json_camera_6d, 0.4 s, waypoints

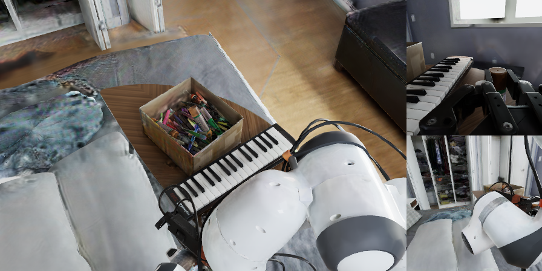R 100 183 988, 67 -58 47, 75 52 -42, 24. Camera 973, 1 -63 -78
{"arm": {"position": [0.100, 0.183, 0.988], "rotation": [0.000, -0.625, -0.781, 0.746, 0.520, -0.416], "gripper": 0.024}}

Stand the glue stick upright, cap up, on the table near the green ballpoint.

{"arm": {"position": [0.100, 0.184, 0.988], "rotation": [0.005, -0.631, -0.776, 0.742, 0.522, -0.421], "gripper": 0.050}}
